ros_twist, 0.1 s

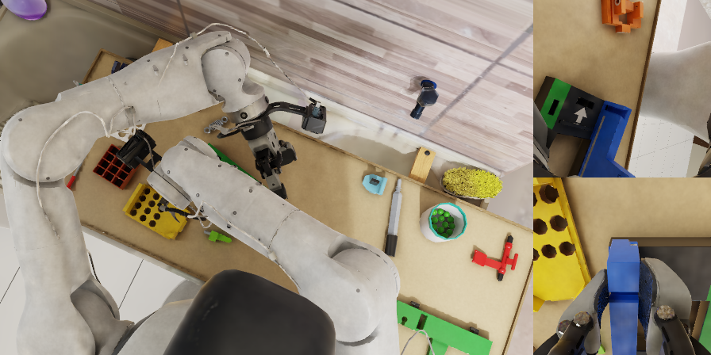R 303 243 78, 5 25 -97, 97 -25 -1, 22. L 367 42 169, -48 -68 -56, -62 -19 76, 119. Camera 189 1 1060, 19 8 -98, 40 -91 0

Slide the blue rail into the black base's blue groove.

right_twist: {linear: {x: 0.000, y: 0.000, z: 0.000}, angular: {x: 0.00, y: 0.00, z: 0.00}}
right_gripper: {position: 0.019}
left_twist: {linear: {x: 0.000, y: 0.000, z: 0.000}, angular: {x: 0.00, y: 0.00, z: 0.00}}
left_gripper: {position: 0.120}
